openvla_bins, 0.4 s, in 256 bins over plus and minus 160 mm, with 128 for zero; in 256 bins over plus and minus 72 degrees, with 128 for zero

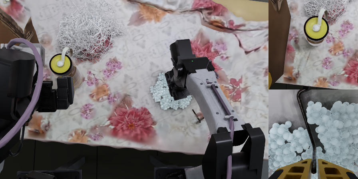R 144 -4 829, 0 20 98, 26 95 -19, 5. L -209 -13 528, -6 -31 95, 100 -1 6, 94. Camera 851, 7 -19 -98

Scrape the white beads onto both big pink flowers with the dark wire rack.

99 148 122 128 126 122 0 128 128 128 128 128 128 255
